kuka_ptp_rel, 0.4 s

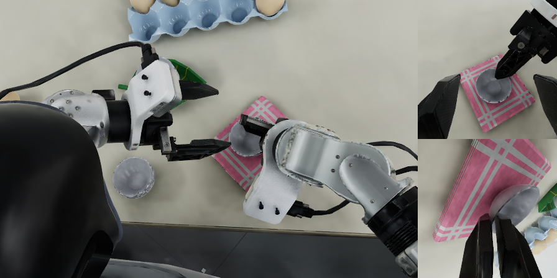R joints -31 -48 33 -22 -55 -27 55, 265 -67 30, 41 43 -80, 14 84 52, 4. L joints -45 45 -24 -31 -45 57 -22, 258 -15 111, 29 -81 -51, -94 -33 0, 67. Camera -17 -195 727, 36 27 -89, 12 -96 -24

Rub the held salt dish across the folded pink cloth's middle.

R: PTP_REL {A1 -1.89, A2 4.81, A3 2.53, A4 -0.43, A5 -1.70, A6 2.88, A7 4.00}
R: GRIP(0.0)
L: PTP_REL {A1 -0.15, A2 -0.23, A3 -0.51, A4 0.01, A5 0.66, A6 -0.41, A7 0.16}
L: GRIP(68.0)
